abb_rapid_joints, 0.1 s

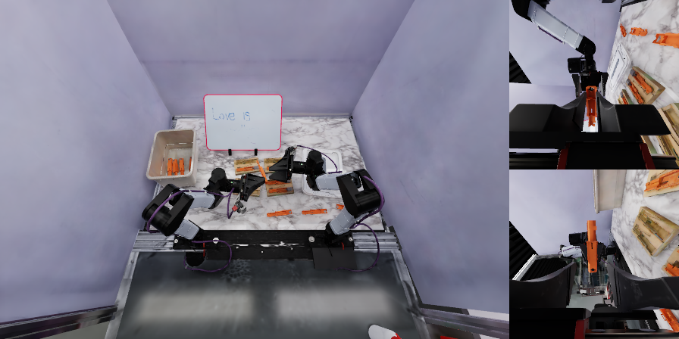R joints 19 95 33 56 -64 87, 259 -39 182, 13 99 -5, -5 -4 -100, 67. L joints -33 84 21 62 63 87, 211 5 182, -12 -99 -2, -8 3 -100, 22. Camera -169 40 957, 49 0 -87, -1 -100 0
T_ROB_R: MoveAbsJ [18.8,95.1,33.3,56.1,-63.8,87.0], vmax, fine, tool0;
T_ROB_R: g_MoveTo 66.7;
T_ROB_L: MoveAbsJ [-33.3,84.3,21.1,62.3,63.4,86.8], vmax, fine, tool0;
T_ROB_L: g_MoveTo 21.5;

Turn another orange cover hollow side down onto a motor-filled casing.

T_ROB_R: MoveAbsJ [20.9,95.1,33.3,59.8,-59.3,88.5], vmax, fine, tool0;
T_ROB_R: g_MoveTo 67.5;
T_ROB_L: MoveAbsJ [-34.6,85.4,21.3,65.4,64.5,88.4], vmax, fine, tool0;
T_ROB_L: g_MoveTo 0.0;
